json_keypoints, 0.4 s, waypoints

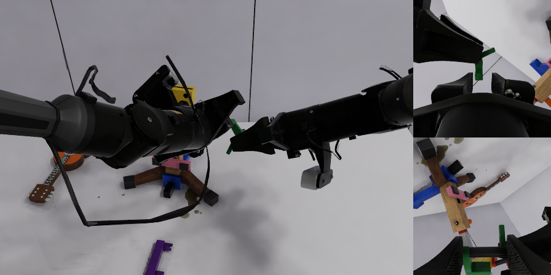R 350 -106 176, 31 82 -48, -67 55 50, 38. L 364 -67 203, 67 -55 -50, 7 72 -69, 25. Camera -181 -3 618, 78 -6 -62, -8 -100 0
{"right": {"points": [313.3, -204.6, 234.3, 370.0, -122.0, 162.2, 331.0, -90.4, 190.8]}, "left": {"points": [283.0, -1.3, 263.0, 365.4, -50.7, 187.7, 362.4, -82.9, 218.8]}}

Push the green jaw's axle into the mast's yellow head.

{"right": {"points": [313.3, -204.6, 234.2, 357.3, -111.7, 171.5, 343.8, -100.8, 181.4]}, "left": {"points": [299.2, -14.0, 255.5, 381.4, -64.4, 180.5, 378.9, -96.2, 212.8]}}
